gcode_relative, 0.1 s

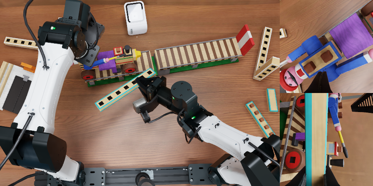R 302 21 183, 60 76 -26, 30 9 95, 15. L 383 192 232, 33 1 -94, -43 -89 -17, 0. Camera 22 33 910, 31 -2 -95, -3 -100 1

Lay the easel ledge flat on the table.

T1 G91 G1 X-2.3 Y3.7 Z-2.2 A-0.3 B-0.9 C0.9 S0.0
T2 G91 G1 X-6.6 Y-3.2 Z1.1 A-0.4 B0.5 C-0.6 S0.0
